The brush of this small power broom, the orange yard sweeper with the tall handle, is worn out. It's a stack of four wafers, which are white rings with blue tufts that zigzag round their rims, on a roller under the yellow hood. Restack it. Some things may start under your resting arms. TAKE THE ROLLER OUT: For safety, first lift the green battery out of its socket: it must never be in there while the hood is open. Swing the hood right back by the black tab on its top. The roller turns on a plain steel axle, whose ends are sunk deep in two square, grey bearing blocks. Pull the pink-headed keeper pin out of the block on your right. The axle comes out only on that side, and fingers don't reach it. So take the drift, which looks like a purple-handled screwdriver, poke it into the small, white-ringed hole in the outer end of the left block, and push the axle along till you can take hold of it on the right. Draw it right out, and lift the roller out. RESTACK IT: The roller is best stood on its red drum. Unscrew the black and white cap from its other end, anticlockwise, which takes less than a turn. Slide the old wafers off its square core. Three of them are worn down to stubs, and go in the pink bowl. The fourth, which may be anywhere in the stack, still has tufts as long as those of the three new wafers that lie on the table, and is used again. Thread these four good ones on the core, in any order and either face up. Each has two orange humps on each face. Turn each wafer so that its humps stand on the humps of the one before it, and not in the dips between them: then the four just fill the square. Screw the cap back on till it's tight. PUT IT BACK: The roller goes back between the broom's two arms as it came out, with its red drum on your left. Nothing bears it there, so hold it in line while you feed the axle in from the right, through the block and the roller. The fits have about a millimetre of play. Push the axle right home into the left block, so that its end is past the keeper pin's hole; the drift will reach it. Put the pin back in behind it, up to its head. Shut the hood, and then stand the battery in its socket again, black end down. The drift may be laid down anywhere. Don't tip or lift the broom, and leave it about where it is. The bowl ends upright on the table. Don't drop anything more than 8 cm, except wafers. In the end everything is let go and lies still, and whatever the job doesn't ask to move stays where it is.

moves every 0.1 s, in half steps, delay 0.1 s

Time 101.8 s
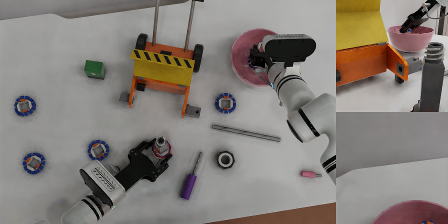C576 R558731347495570571600500507038e585663241 L496744286565539565571500429046e433667205

R496514497
R496514497e505496509
R496510497500500500514e507494509
R500502500500498498511
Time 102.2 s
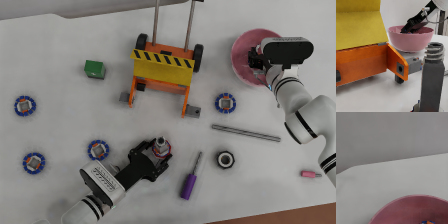C576 R557734347494570571600501507038e585663242 L496744286565539565571500429046e433667205

R500502500500500498509
hold
R498504498
hold
